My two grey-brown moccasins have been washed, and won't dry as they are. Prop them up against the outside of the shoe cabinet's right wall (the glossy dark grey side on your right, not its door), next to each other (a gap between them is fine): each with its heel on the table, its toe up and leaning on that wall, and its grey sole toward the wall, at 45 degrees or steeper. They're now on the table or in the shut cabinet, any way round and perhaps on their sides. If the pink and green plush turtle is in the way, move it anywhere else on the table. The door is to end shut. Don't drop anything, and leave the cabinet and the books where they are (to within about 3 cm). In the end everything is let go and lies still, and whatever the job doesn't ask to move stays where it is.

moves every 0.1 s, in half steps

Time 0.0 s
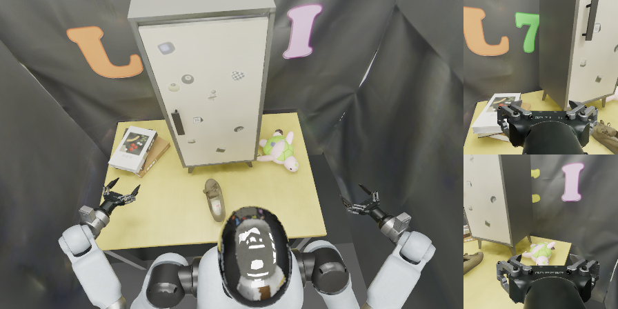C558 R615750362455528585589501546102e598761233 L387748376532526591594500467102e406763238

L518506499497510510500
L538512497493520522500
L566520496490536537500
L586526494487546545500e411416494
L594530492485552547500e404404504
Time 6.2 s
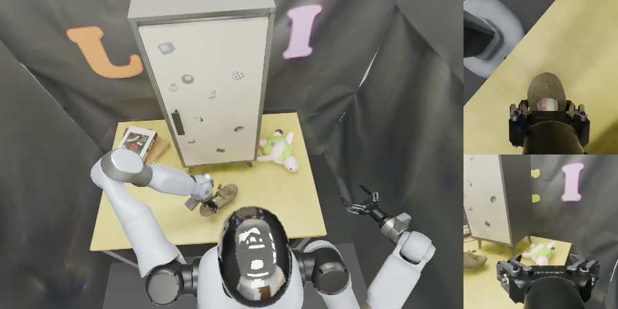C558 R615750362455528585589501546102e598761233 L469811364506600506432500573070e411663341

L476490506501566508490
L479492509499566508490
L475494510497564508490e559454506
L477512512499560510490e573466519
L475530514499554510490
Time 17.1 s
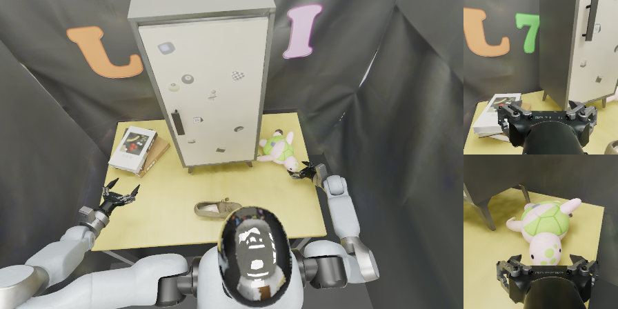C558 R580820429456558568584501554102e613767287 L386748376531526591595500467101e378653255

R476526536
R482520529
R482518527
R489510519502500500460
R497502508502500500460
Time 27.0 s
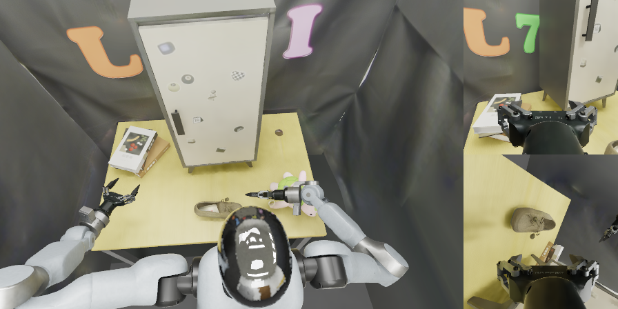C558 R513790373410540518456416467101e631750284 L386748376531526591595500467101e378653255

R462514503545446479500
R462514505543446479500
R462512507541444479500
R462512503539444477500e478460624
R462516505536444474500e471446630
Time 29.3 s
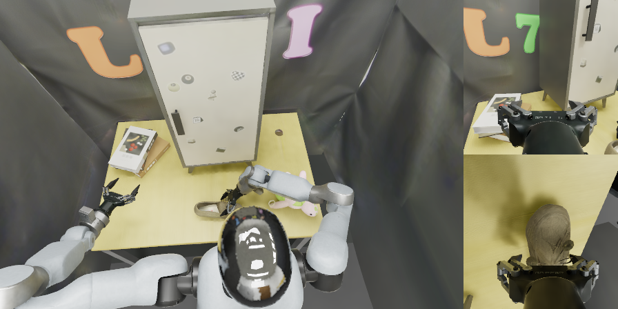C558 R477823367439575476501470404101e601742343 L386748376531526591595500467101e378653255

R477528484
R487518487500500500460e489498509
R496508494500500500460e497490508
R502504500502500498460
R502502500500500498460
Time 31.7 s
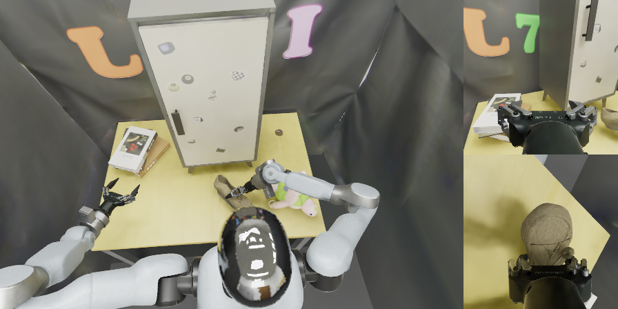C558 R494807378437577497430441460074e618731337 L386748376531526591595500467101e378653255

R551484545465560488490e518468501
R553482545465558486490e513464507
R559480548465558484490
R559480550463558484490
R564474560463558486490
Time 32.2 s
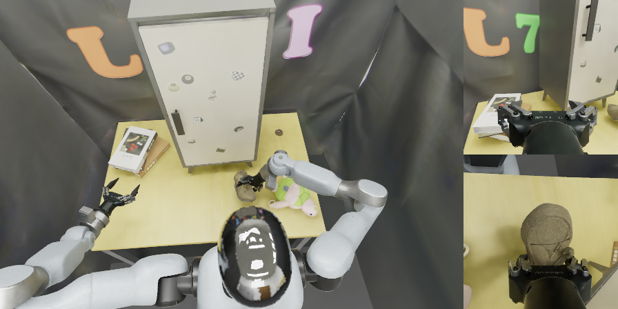C558 R509805387448585498417449524074e621725337 L386748376531526591595500467101e378653255

R569470566465560486490
R584472581467560488490
R592476590471560490490e500500500
R601478605479558491490e502504498
R595478604484552497490
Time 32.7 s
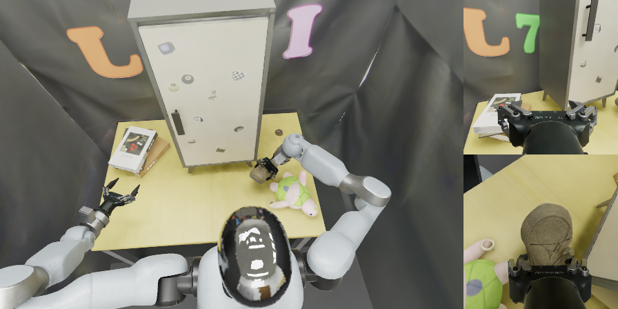C558 R532801406456590499439471574074e621722338 L386748376531526591595500467101e378653255

R593480608488548499490
R592476616492548501490
R575472625494548502490
R559472630496550502490
R541468638498550502490
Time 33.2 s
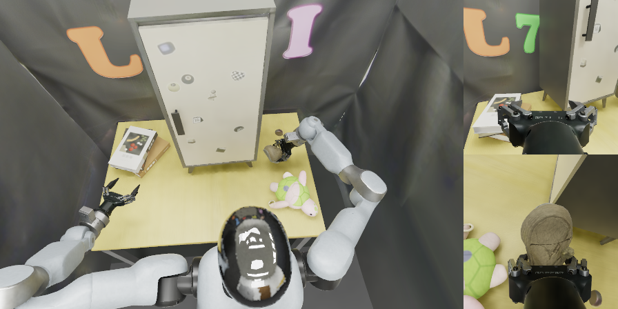C558 R552797435459590510476478595074e616720344 L386748376531526591595500467101e378653255

R533468640498550504490
R528468642498554506490
R526470643498556506490
R490494621500550506490
R457516599502544506490e393510545
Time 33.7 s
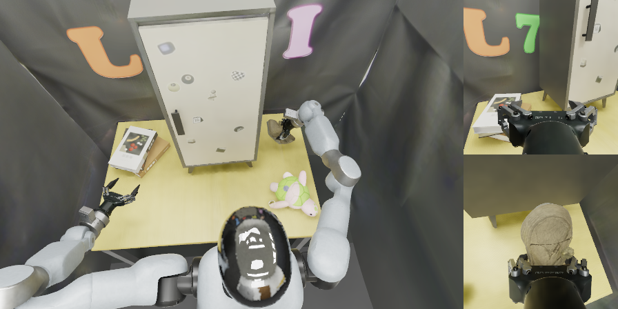C558 R557793465464589526517479596074e598717357 L386748376531526591595500467101e378653255

R437534546500522506490
R434536508498506506490
R468522498
R486504501
R494494504
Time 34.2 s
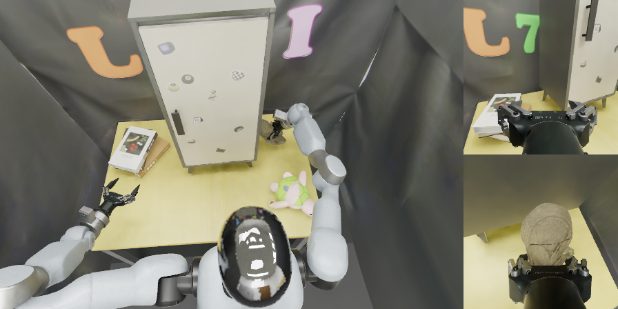C558 R547801470464589529526480594074e586721360 L386748376531526591595500467101e378653255

R496494504
R496494504
R498494502
R496496502
R496496502
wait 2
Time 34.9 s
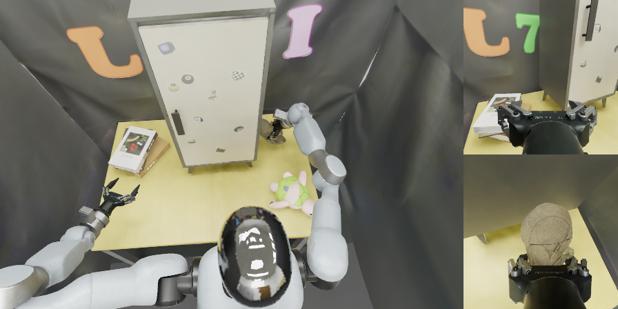C558 R547800470464589529527480594074e586721360 L386748376531526591595500467101e378653255

hold
hold
R490510499
R480522495502502500490
R473524492
R475524490
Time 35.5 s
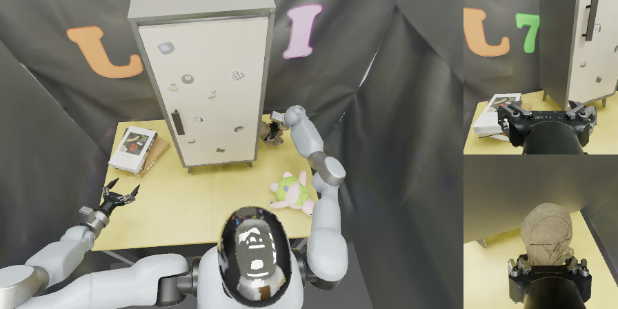C558 R543803470464588531528479594074e586723360 L386748376531526591595500467101e378653255

R480514495
R478512495
R488510495
R494506496
R500506496
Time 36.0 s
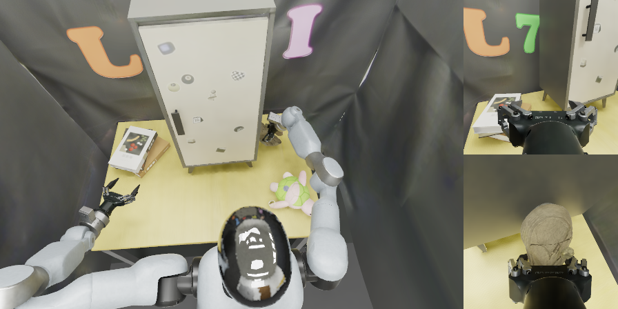C558 R540804470464588531528479594074e585724360 L386748376531526591595500467101e378653255

R500506496
R500506496
R500506496
R500504498
hold
R500500500500500500522
R500500500500500500522
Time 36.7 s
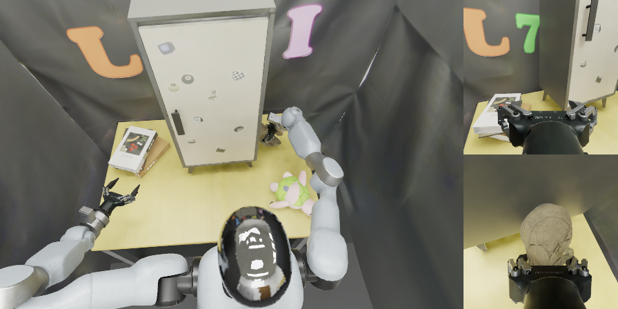C558 R540804469464588531528479594082e585724360 L386748376531526591595500467101e378653255

R500500500500500500519
R500500500500500500506
hold
hold
hold
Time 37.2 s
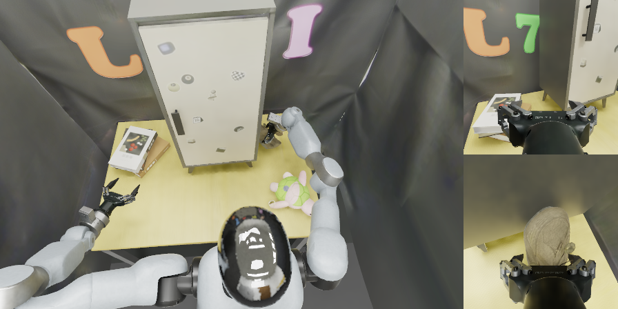C558 R540804469464588531528479594095e586724359 L386748376531526591595500467101e378653255

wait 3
R506488496
R509474491
R517462487
R519454485
R525434480
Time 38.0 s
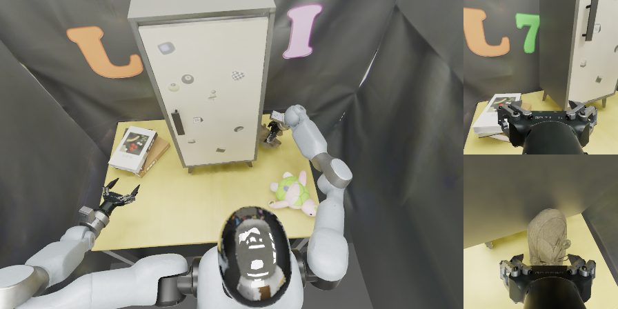C558 R543797466464589530528480594095e593723357 L386748376531526591595500467101e378653255

R530420476
R527426480
R521440485
R509470491
R504488500
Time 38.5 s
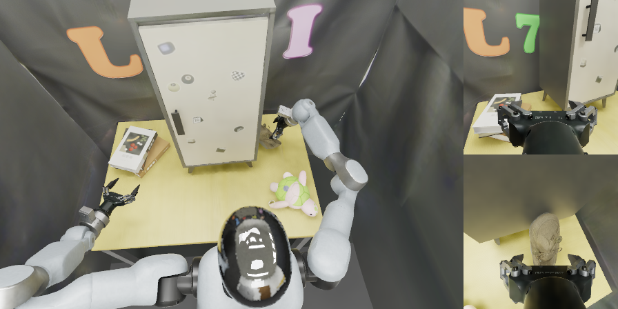C558 R548784462464588531528479594095e603719354 L386748376531526591595500467101e378653255

hold
hold
R496486476500494498461
R491470453502488498461
R481450421506482500471
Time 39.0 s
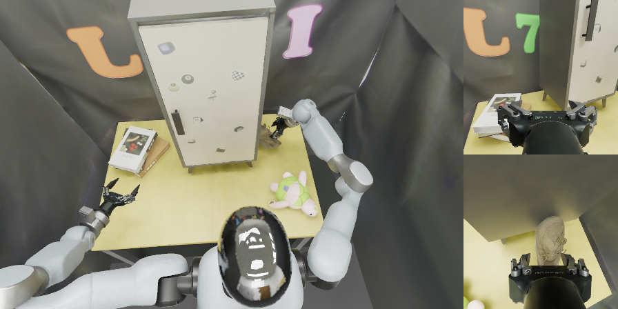C558 R547779456463588530523478595062e608718350 L386748376531526591595500467101e378653255

R473438396508478503490
R464432384509480507500
R462434382511484509500
R452436383511490515500
R446440383511494519500
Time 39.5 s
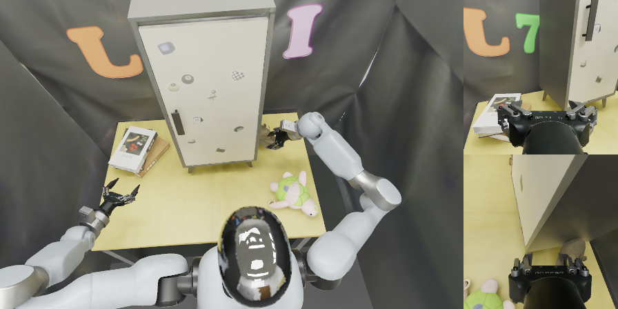C558 R537762428451581532514472595057e626718334 L386748376531526591595500467101e378653255

R433442392511496521500
R421444397510498523500
R404440416512502527500
R397438435514508529500
R396438451512512527500
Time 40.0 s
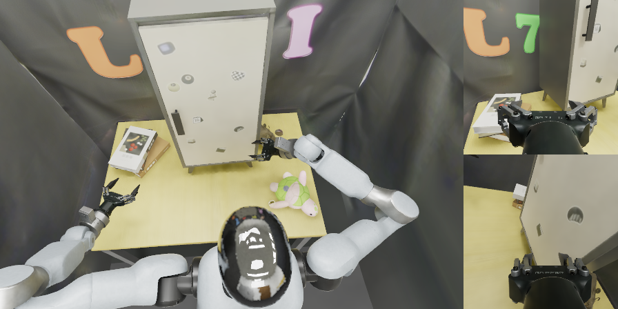C558 R514746408434562543527467590057e634717325 L386748376531526591595500467101e378653255

R393436457512514529500
R389430463510516529500
R385428462508516532500e462506555
R385422464508518532500
R387422463504522532500
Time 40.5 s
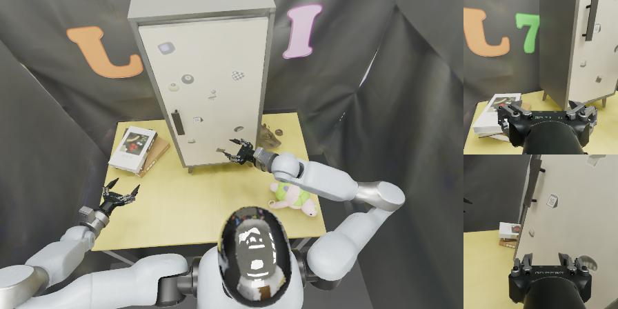C558 R487726402430538561554472579057e623718336 L386748376531526591595500467101e378653255

R389416459502524532500e390546592
R391412457500524532500e364536597
R391408457498528532500
R391408459496530534500
R387424486496526528500e306486569
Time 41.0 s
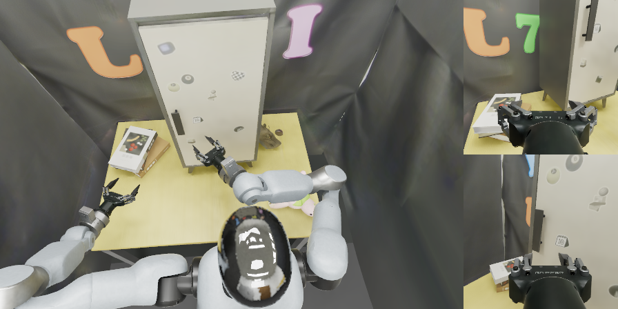C558 R464706395441521578578490562057e588727358 L386748376531526591595500467101e378653255

R387448516491524521500e329456550
R425482547497516510500
R456510559
R489518545e510474505
R501510520e508474505
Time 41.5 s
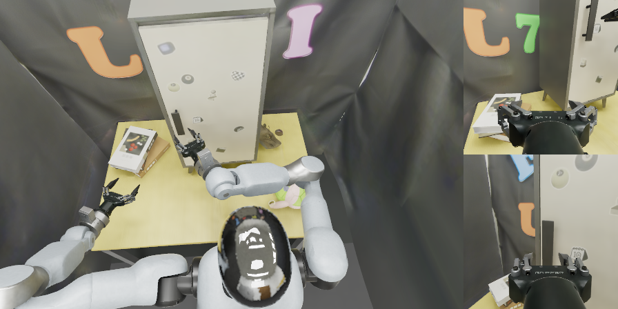C558 R447701402447518583584500554057e568720364 L386748376531526591595500467101e378653255

R502498504
hold
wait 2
R495500520
R489498539
R487500551e507460508
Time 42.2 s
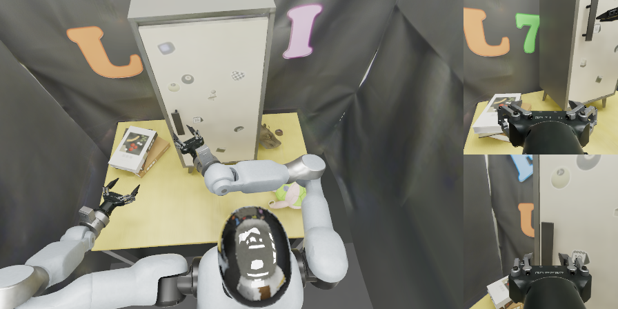C558 R445701407446518583584500554057e568718365 L386748376531526591595500467101e378653255

R485502549e505454510
R485504543
R482510535
R487508517500500500460
R496502504500500500460e498488502
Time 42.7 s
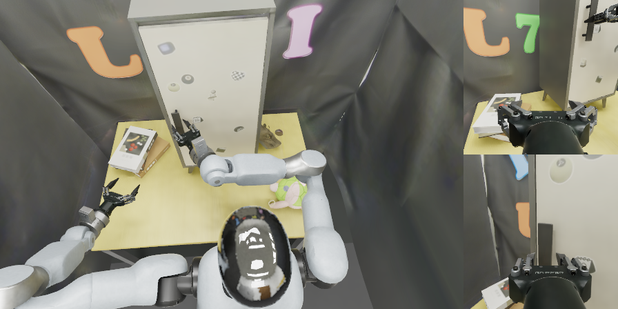C558 R441702415447518583584500554037e568712366 L386748376531526591595500467101e378653255

R498500500500500500460e500488502
R500498500500500498473
R500500500500500500472
R500498500500500500472
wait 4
R505500484500494500490
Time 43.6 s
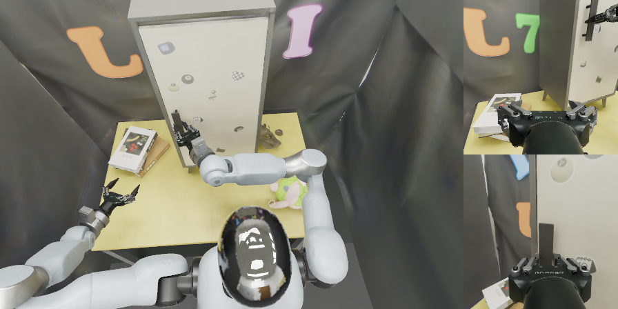C558 R441702414446518582584500555028e570711366 L386748376531526591595500467101e378653255

R508500467500488500490
R518500433500476500490
R528500408500468500490
R543498391500462500490
R553498386500458500490
